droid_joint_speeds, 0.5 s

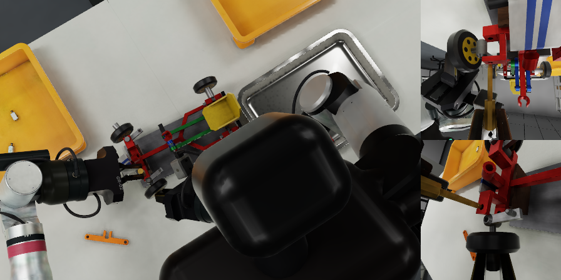R joints -61 -25 101 -105 30 61 56, 220 106 89, 56 61 -56, 11 -73 -68, 14. L joints -38 45 -17 -81 105 89 5, 286 127 173, -30 -82 -49, 94 -34 0, 12. Camera 89 63 1285, 15 -9 -98, -53 -85 0

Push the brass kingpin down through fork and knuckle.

[0.05, -0.01, -0.08, 0.01, 0.00, -0.06, -0.07, 1.00, 0.00, 0.00, 0.00, 0.00, 0.00, 0.00, 0.00, 1.00]
